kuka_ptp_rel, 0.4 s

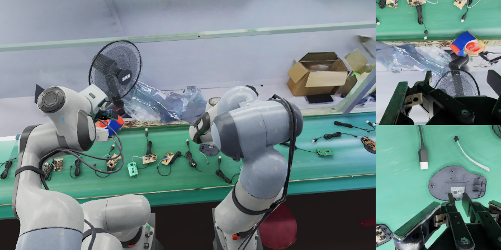R joints 25 5 -17 -154 4 158 20, 401 -170 51, -2 1 -100, 26 97 0, 20. L joints 4 -62 6 -158 2 125 9, 352 288 404, 47 1 -88, 1 100 1, 88. Camera -194 -30 1113, 56 -2 -82, -7 -100 -3

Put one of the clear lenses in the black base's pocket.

R: PTP_REL {A1 -0.46, A2 2.83, A3 0.99, A4 0.37, A5 2.54, A6 2.32, A7 -1.82}
R: GRIP(0.1)
